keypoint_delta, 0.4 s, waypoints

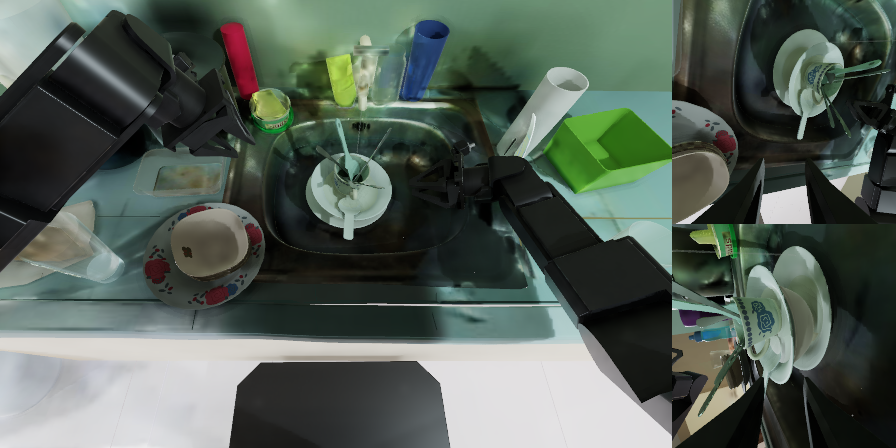R 174 503 372, -91 39 16, 38 92 -7, 31. L -140 334 324, 44 88 17, 82 -47 31, 32. Base. Camera 511, 1 87 49, 100 -1 0

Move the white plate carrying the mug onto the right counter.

R460530511498494500501503500 L500500500504498502496502499 B500500500
